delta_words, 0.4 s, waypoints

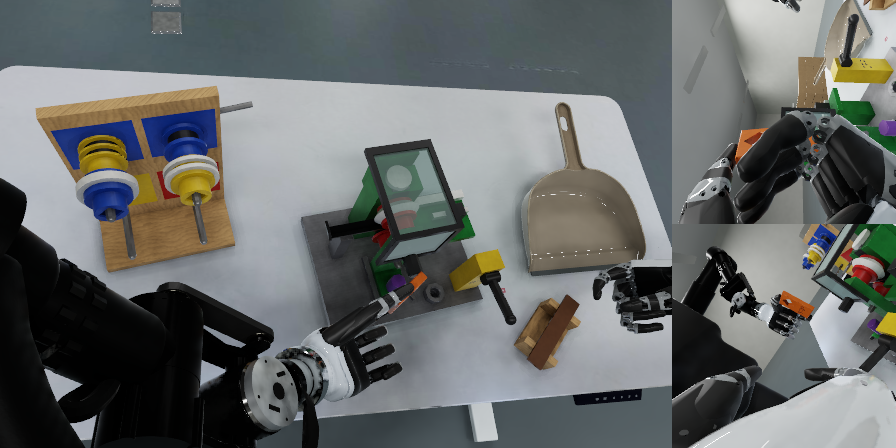R 447 537 165, -99 0 -13, -7 85 53, 37, tips -34 95 198, -37 156 216, -44 110 161, -64 116 153, -85 122 146. L 173 555 154, 66 -3 75, 4 100 1, 77, tips 37 87 191, 40 193 202, 46 120 151, 68 124 144, 89 128 137. Camera 762, 16 90 40, 98 -18 0

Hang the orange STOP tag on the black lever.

R right 0 tipaway 0 close 1t500500500i500500500 L right 67 down 18 near 75 cw 23 tipleft 3 close 14t500500500i500500500
